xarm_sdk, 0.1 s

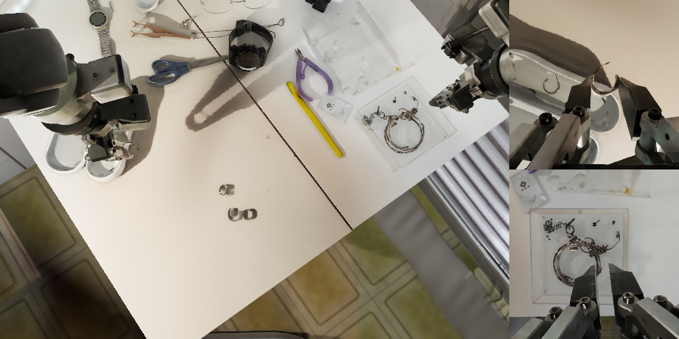R 492 -337 99, 18 15 -97, 64 -77 0, 13. L 419 144 75, 3 -21 -98, -98 -19 1, 23. Camera 160 0 866, 27 -6 -96, -2 -100 6
right.set_servo_cartesian([492.0, -337.4, 99.1, 180.0, -13.8, 39.9])
right.set_gripper_position(127)
left.set_servo_cartesian([419.1, 143.6, 74.8, 179.6, -12.2, -78.9])
left.set_gripper_position(225)

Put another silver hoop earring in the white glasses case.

right.set_gripper_position(135)
left.set_servo_cartesian([446.0, 179.3, 61.6, 180.1, -11.9, -86.9])
left.set_gripper_position(0)
